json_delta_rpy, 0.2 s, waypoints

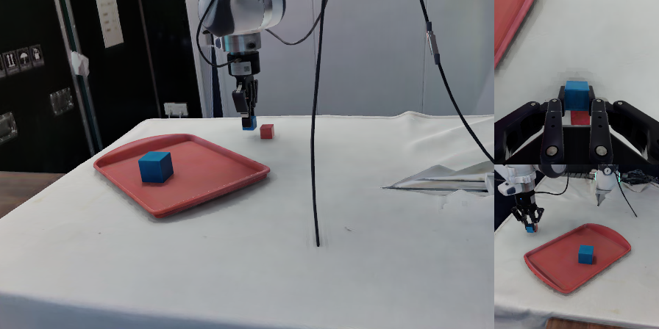R 573 -300 46, 1 1 -100, -1 -100 -1, 29. Camera 245 758 382, 29 -88 -38, -96 -27 -10

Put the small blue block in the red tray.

{"arm": {"position": {"x": 55.6, "y": 64.6, "z": 37.2}, "rotation": {"roll": -0.6, "pitch": 0.4, "yaw": -0.4}, "grip": 0.00}}
